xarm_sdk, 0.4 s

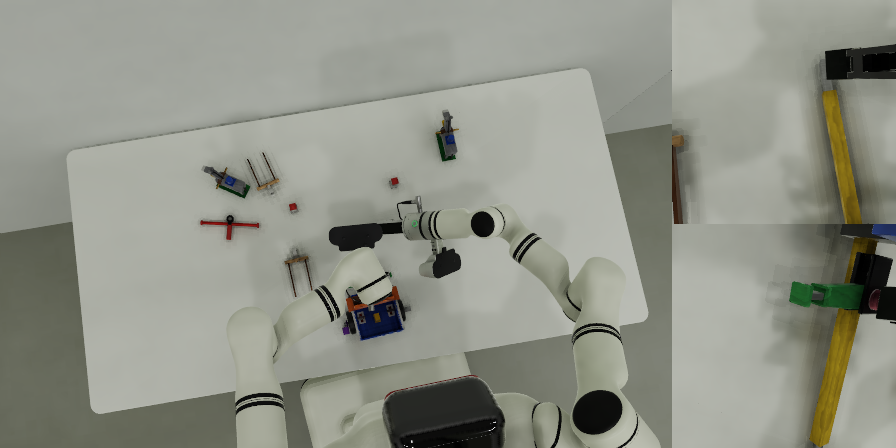R 412 -12 50, 23 69 -69, -11 72 68, 19. L 303 3 52, 7 -4 -100, -18 -98 2, 10. Camera 222 81 1385, 16 -3 -99, -25 -97 -1
right.set_servo_cartesian([411.9, -11.6, 50.4, 135.2, 13.9, 175.0])
right.set_gripper_position(265)
left.set_servo_cartesian([303.5, 3.3, 51.9, 178.6, -4.1, -10.1])
left.set_gripper_position(148)

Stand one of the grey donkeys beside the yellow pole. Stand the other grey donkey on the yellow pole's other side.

right.set_servo_cartesian([412.0, -11.7, 50.5, 135.2, 13.9, 175.0])
right.set_gripper_position(276)
left.set_servo_cartesian([302.6, 3.9, 50.7, 178.6, -4.1, -10.1])
left.set_gripper_position(326)
